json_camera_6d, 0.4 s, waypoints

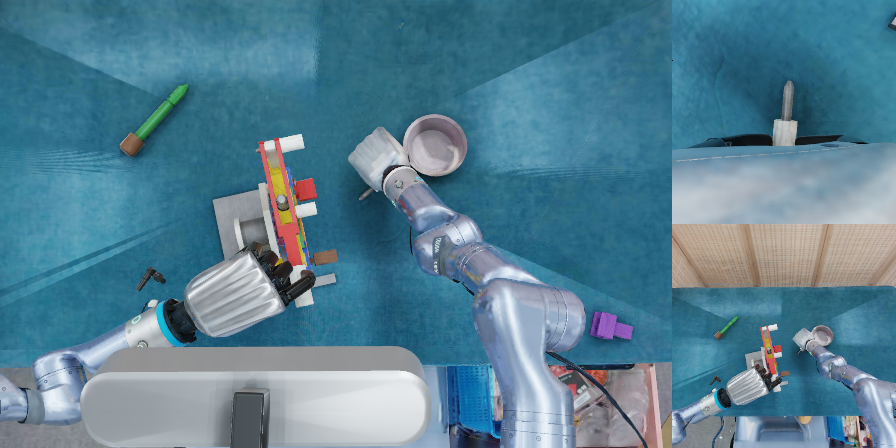R 79 -74 1143, 5 42 90, -63 -69 36, 17, tips -14 95 110, -33 107 139, -35 76 91, -47 74 74, -61 70 60. L -49 64 817, 67 -6 74, 70 -25 -66, 21, tips 7 96 115, 30 111 144, 31 83 91, 43 84 73, 56 79 58. Camera 1152, 0 -16 -99
{"right": {"position": [0.079, -0.074, 1.143], "rotation": [-0.772, 0.592, -0.231, -0.633, -0.685, 0.360], "gripper": 0.017, "thumb": [-0.014, 0.095, 0.110], "index": [-0.033, 0.107, 0.139], "middle": [-0.035, 0.076, 0.091], "ring": [-0.047, 0.074, 0.074], "little": [-0.061, 0.070, 0.060]}, "left": {"position": [-0.049, 0.064, 0.817], "rotation": [-0.222, -0.967, 0.127, 0.705, -0.249, -0.664], "gripper": 0.021, "thumb": [0.007, 0.096, 0.115], "index": [0.030, 0.111, 0.144], "middle": [0.031, 0.083, 0.091], "ring": [0.043, 0.084, 0.073], "little": [0.056, 0.079, 0.058]}}

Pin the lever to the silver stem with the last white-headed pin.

{"right": {"position": [0.079, -0.074, 1.143], "rotation": [-0.772, 0.592, -0.231, -0.633, -0.685, 0.360], "gripper": 0.000, "thumb": [-0.014, 0.095, 0.111], "index": [-0.033, 0.107, 0.139], "middle": [-0.035, 0.076, 0.091], "ring": [-0.047, 0.074, 0.074], "little": [-0.061, 0.070, 0.060]}, "left": {"position": [-0.049, 0.066, 0.827], "rotation": [-0.222, -0.973, 0.063, 0.716, -0.206, -0.667], "gripper": 0.000, "thumb": [0.007, 0.096, 0.116], "index": [0.030, 0.110, 0.144], "middle": [0.031, 0.083, 0.091], "ring": [0.043, 0.084, 0.073], "little": [0.056, 0.079, 0.058]}}
